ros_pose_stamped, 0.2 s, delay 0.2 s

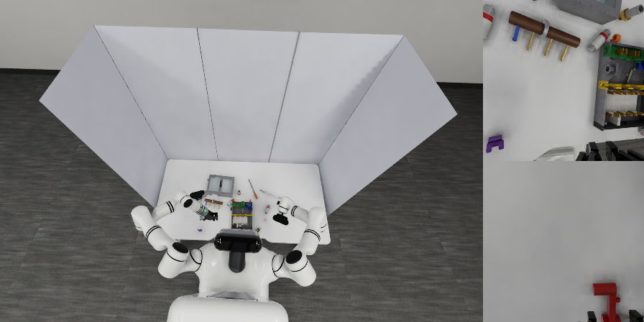R 417 -287 70, 35 -17 -92, 35 94 -4, 43. L 269 156 160, -3 -38 -92, 16 -91 37, 15. Camera -82 -11 1504, 50 2 -87, 6 -100 1
right_pose: {position: {x: 0.4169, y: -0.2869, z: 0.0701}, orientation: {x: 0.171, y: 0.965, z: -0.052, w: 0.191}}
right_gripper: {position: 0.0430}
left_pose: {position: {x: 0.2688, y: 0.1559, z: 0.1601}, orientation: {x: 0.978, y: 0.074, z: -0.028, w: 0.194}}
left_gripper: {position: 0.0152}

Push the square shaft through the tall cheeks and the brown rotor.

right_pose: {position: {x: 0.4110, y: -0.2856, z: 0.0280}, orientation: {x: 0.170, y: 0.966, z: -0.051, w: 0.188}}
right_gripper: {position: 0.0433}
left_pose: {position: {x: 0.2689, y: 0.1558, z: 0.1601}, orientation: {x: 0.978, y: 0.075, z: -0.027, w: 0.193}}
left_gripper: {position: 0.0144}
